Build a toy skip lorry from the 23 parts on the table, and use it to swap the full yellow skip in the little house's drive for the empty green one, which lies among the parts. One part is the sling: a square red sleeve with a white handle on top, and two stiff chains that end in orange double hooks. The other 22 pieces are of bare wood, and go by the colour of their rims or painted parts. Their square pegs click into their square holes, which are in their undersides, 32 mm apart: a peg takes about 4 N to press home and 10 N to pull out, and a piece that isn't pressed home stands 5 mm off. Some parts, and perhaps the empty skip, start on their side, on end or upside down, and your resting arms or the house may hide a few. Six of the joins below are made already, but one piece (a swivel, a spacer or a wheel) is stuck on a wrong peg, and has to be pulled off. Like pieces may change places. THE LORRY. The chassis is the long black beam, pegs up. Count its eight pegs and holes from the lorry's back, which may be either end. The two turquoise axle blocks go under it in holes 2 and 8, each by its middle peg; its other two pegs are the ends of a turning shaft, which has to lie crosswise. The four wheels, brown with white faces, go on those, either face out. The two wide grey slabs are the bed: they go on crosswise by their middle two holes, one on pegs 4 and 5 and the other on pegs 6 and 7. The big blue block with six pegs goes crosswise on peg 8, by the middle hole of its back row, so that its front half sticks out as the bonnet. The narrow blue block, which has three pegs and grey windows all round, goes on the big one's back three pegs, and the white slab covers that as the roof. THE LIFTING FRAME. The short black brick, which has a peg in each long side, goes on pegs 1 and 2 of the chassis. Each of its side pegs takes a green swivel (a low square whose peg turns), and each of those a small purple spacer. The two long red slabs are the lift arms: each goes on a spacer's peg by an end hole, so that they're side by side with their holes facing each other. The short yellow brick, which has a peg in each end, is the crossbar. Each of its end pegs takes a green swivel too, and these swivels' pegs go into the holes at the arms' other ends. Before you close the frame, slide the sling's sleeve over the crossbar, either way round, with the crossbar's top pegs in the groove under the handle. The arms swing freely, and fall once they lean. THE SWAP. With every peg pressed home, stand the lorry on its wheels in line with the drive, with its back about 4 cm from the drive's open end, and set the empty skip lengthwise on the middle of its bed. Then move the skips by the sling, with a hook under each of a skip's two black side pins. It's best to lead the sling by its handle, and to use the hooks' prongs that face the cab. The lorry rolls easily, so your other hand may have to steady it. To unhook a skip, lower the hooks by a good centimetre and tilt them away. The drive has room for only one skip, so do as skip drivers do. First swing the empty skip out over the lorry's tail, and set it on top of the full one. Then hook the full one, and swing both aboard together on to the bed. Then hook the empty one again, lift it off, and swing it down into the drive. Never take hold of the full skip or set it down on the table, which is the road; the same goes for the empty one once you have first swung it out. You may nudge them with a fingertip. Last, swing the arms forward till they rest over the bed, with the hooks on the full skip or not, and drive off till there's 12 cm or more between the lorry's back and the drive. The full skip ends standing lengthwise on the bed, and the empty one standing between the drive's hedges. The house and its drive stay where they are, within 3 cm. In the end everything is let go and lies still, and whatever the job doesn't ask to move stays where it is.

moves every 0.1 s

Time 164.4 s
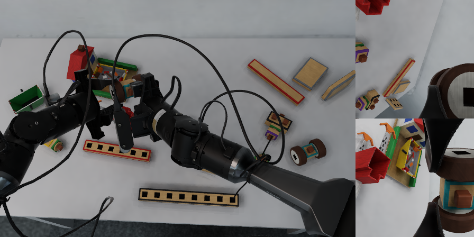C565 R470651334448550569497418557050 L458654337548557566488429570051

R501497501
R500498501
R500498501
R500498500
R500498500
R500498500
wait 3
R499487497501499504500 L498487500500497495490
R497477495501498506500 L496474500500493491490
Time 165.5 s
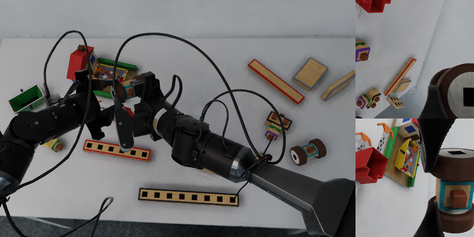C565 R471649334448549570499418557050 L459653337549557566487430570051

R496462491502497511500 L493457498500489485490
R494453487503495513500 L490444496501486481490
R494448484503494515500 L488439491502485479490
R495445482504493516500 L488438488502486479490
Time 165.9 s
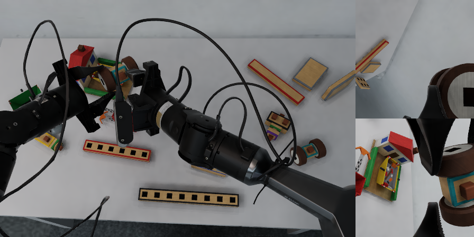C565 R470634331440539570509416554050 L456637336550547573463436567051

R497443480504493516500 L488438483502486478490
R499441478504493516500 L489437479502487478490
R506441477504494515500 L493437470505491484490
R512442476504495514500 L496437462509494490490
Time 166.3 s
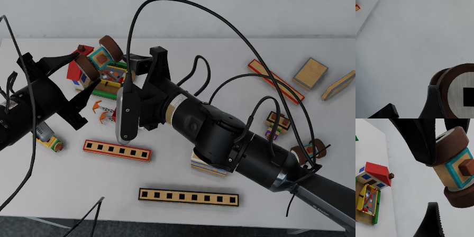C565 R473615326432524569521416550050 L453617329549534580442444559051

R515456480502497509500 L500450461513499500490
R517470484501498505500 L503461463516502508490
R516487489499500500500 L504475469516505514490
R515499492498501497500 L505482474517506518490
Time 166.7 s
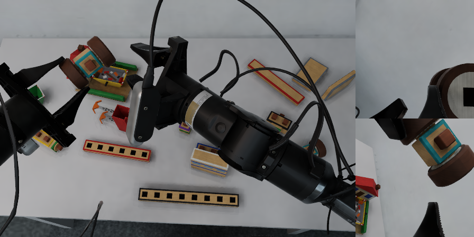C565 R479603322430518569527417549050 L454605317550525583449431551051

R514505495497501495500 L505486477517506519490
R513508495497501494500 L505488478517506519490
R513511495496501493500 L503490480517505519490
R513511495496501494500 L502492481516505519490
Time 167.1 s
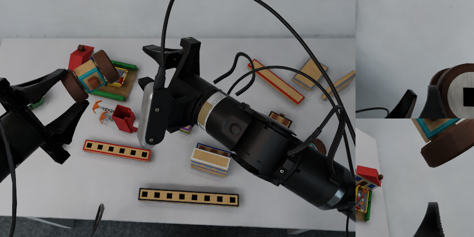C565 R484603320432523570524417551050 L456601309553520583470414540051

R513511495496501494500 L502493482516505519490
R512511495497501494500 L502494483517505519490
R511511494497500494500 L502498484516505519490
R510512494496500495500 L501498485516505519490
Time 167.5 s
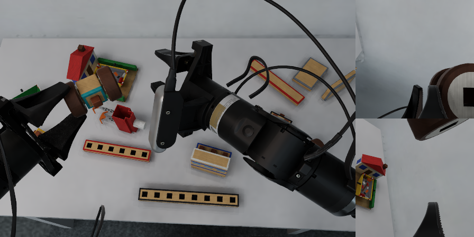C565 R488604318434528570521417552050 L458600303555517582492404525051

R509512492496499495500 L500498486517504519490
R508512492496498495500 L500499486517504519490
R507511491497497495500 L500500488517504519490
R505511491497497496500 L499501489516504519490
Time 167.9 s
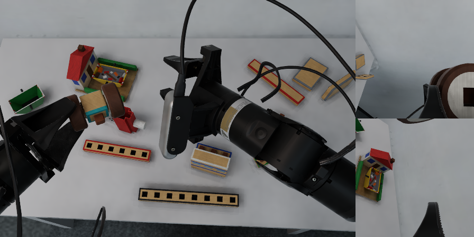C565 R491605316434532568518419555050 L459601298558515580514401508051

R504511490496497497500 L499502490517504519490
R503510490496497497500 L499503491517504519490
R502510489496496497500 L499503492517505519490
R502510489497495497500 L499503493517505519490
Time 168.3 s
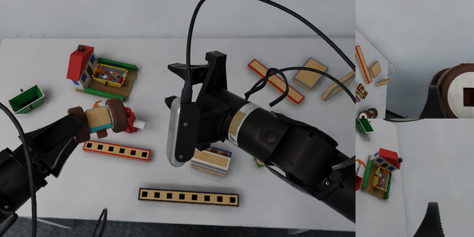C565 R493606313433535565515420558050 L460603295561514578535407489051

R501510488497495497500 L499504493517504519490
R501510488497495497500 L499504494517504518490
R501509488497495498500 L499504494517504518490
R500510487497495498500 L500504493518505518490
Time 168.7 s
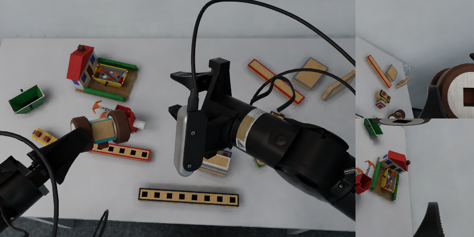C565 R494607309431537562512421561050 L460605292564515576553420471051

R500510487497495498500 L499504493518505518490
R499510487497494497500 L499504493518505518490
R499510485497493497500 L499504494518504518490
R498510485497493498500 L499504494518504517490
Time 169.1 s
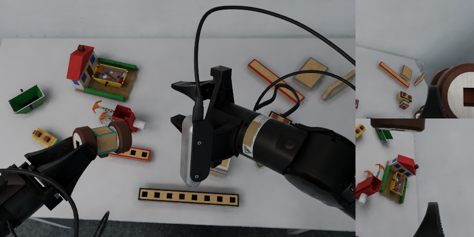C565 R495608305428539557507423563050 L460608290566515573565440453051

R499510485496493498500 L500505494519505517490
R498510485496494498500 L500506493518506516490
R498511484496493498500 L500506494518506516490
R498512484497493498500 L499506495518505516490
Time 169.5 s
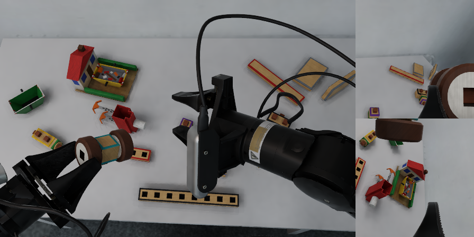C565 R495609301425541551504425566050 L461611287570515570570464438051

R497512482497492498500 L499506495519505517490
R496511482497492498500 L499506495519505516490
R496511481496491499500 L499507495519505516490
R496511481496491499500 L499507495519505516490
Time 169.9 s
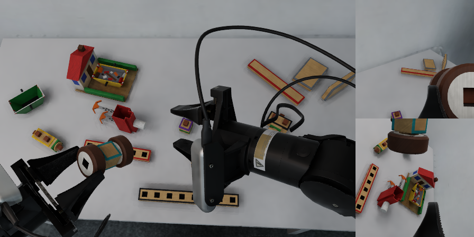C565 R494610296421543544498427568050 L461615285572516568569491429051

R495512481496491499500 L501508497519506516490
R494514483496491498500 L502509498519506516490
R490521487495492497500 L505514501517506516490
R487527489495492496500 L507518504516506517490
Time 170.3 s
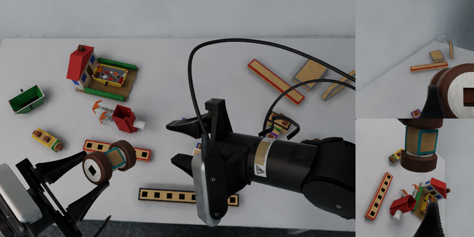C565 R493613291418545535491429570050 L463620284574519564562518424051

R483537494494494494500 L510522508513506516490
R480544500493495493500 L513525510509506515490
R479545503493497493500 L514526512507504513490
R483531502495498495500 L510517509505502508490
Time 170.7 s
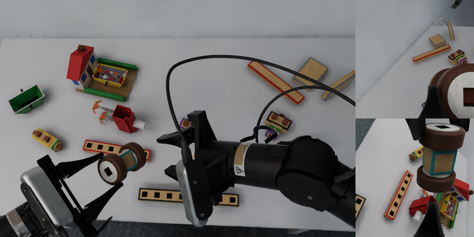C565 R489625290420553528483435574050 L467629286575526561551536422051

R486526502496498496500 L508514507504502506490
R488524502496498497500 L508512506503502505490
R488526501496498497500 L508512506503502506490
R489524502497499497500 L507511505502502505490
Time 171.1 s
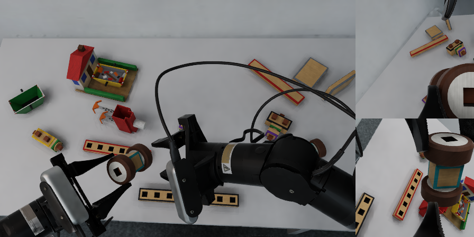C565 R486631291422557525480439577050 L469634287574531559546542421051

R491521502497500498500 L505509505502501504490
R492518502498500498500 L505507504502501502490
R492517501498499498500 L504506504502501501490
R492516500497499498500 L504505504502501501490
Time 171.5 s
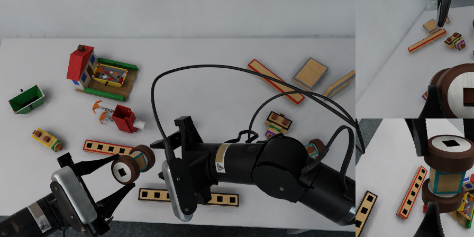C565 R485634291423559524479441578050 L470637288574534558542545421051

R492516500497499498500 L504505504502501502490
R492516500498499498500 L505504504
R494514500 L504502503
R495511500 L502500503
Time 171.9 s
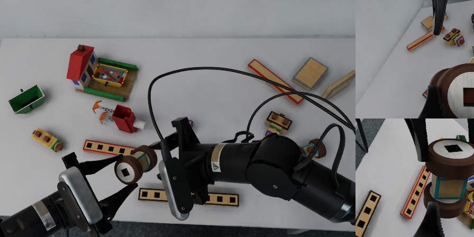C565 R484637292424560523478442579050 L471639288574535558539547421051

R495509500 L502499502
R495508499 L501499502
R495508499 L501499502
R495508499 L501498503
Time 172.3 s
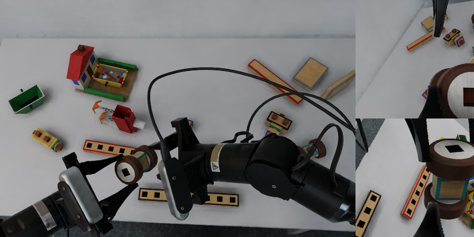C565 R484638292424560523478442579050 L471639289574535558540547421051

R496507500 L501498502
R498504500
R499501499
hold
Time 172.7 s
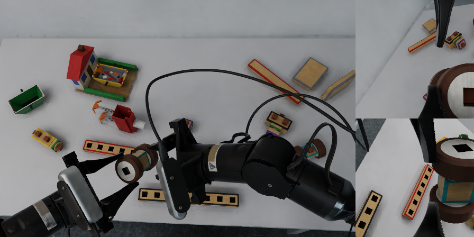C565 R483639292424561523478443579050 L471638289574534558541546421051

hold
R492504499500499500500
R487507499500498499500
R485507500
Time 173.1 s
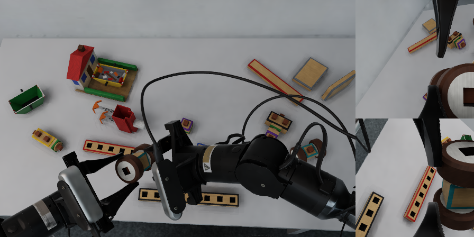C565 R481641292424562521476444579050 L471638289574534558541546421051

R487505501
R489501502
R490500502
R493498502
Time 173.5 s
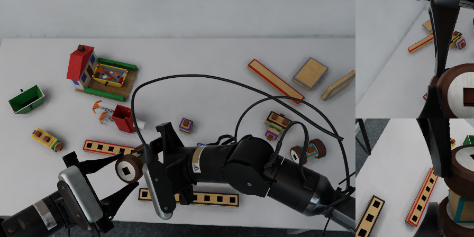C565 R478644292425563521475444579050 L471638289574534558541546421051

R494498502
R493499502
R492500502
R492499502
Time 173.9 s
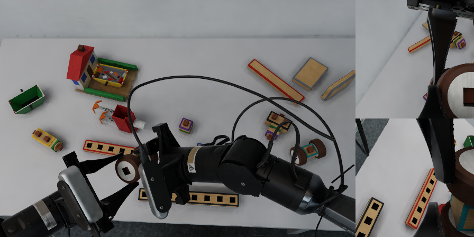C565 R476646293425563521475444579050 L471638289574534558541546421051

R495497501501499501460
R497495501501499501460
R498496499500499501466
R499497497500499500470
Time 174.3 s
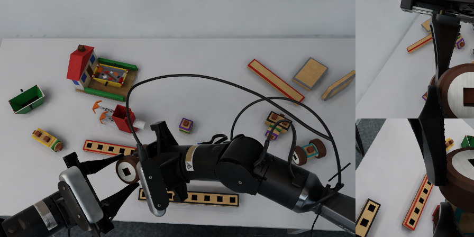C565 R475646294424562522476443579031 L472639289574534558540546421051

R499497497500499500471
R499497497500499500471
R499497497
R499497497
R499497497
R499497497
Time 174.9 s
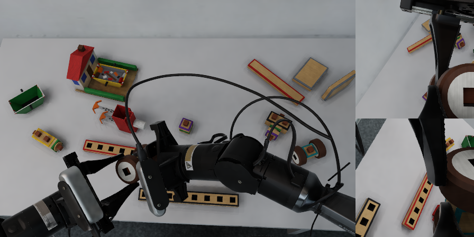C565 R475646294425562521475443579031 L472639289574534558540546421051

R499497497
R499498498
R499498498
R499498498
R500499501
R501500503500501500490 L499499500
R501500503
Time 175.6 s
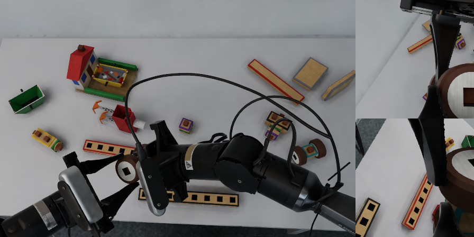C565 R475645294425562521475443579031 L472638289574534558541546421051

R501500503
R501501502 L499499499500500500527
R501501502 L499500499500500500527
R502501503 L500500499500500500522
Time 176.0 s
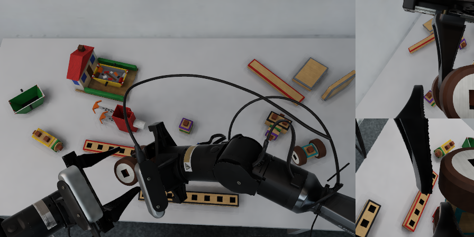C565 R475645293424562521475443578031 L471638289574533558541547422075

R503501506
R503501506
R502501504
R502501504
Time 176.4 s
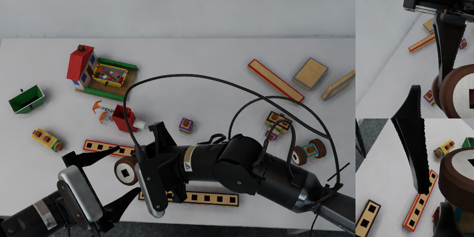C565 R475645293425562521475443578031 L471638289574534559541546422077

R502501503 L494497494
R501501503 L489494488
R504509500503498496490 L482497489498497500500
R506517498504496492490 L478502493496494500500
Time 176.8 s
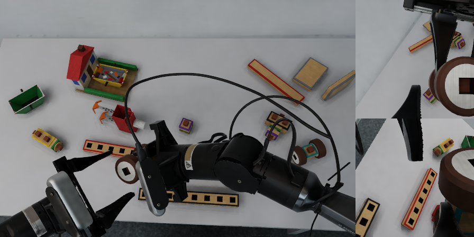C565 R475646294425563521475443578031 L468637286574533559542546422077

R511530496507493487490 L478511502493489500500
R515539494509490482490 L478518509491486500500
R519544493510488480490 L479522513490484500500
R520545491509487479490 L480527513488484499500
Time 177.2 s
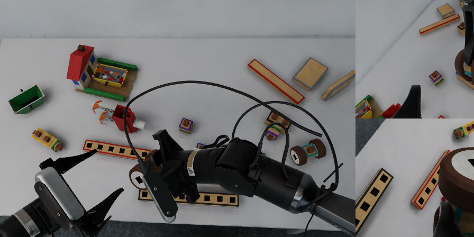C565 R481656293435573521457442570031 L461641289564538567555538426077

R521543491509487479490 L479529512488483499500
R522541491509486479490 L478529511488483499500
R524540492509486480490 L478528509489483499500
R525539493509486479490 L477527508489483498500
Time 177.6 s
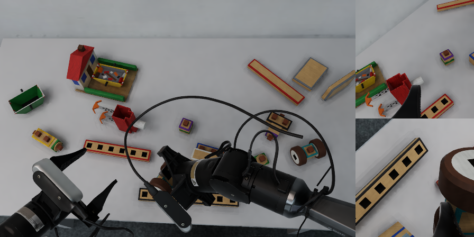C565 R488668291450584520436448557031 L454648293552545573569529434077

R526537494509486479490 L477527507489483498500
R528535495508485479490 L477527506489483498500
R529533496508485479490 L477528504489483497500
R530532495508484479490 L477528503489482497500
